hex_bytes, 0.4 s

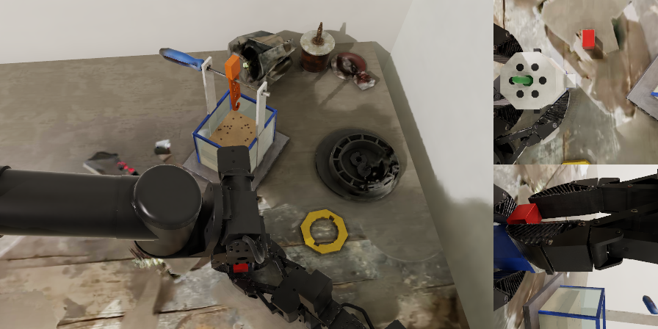R -15 745 239, -74 18 64, 65 0 76, 53. L -11 698 204, 0 100 1, 100 0 9, 42. Camera 777, 0 86 50, 100 0 0

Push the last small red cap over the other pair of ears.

7F37EB7FD80A7F7803E326C26F15927C380D83998B
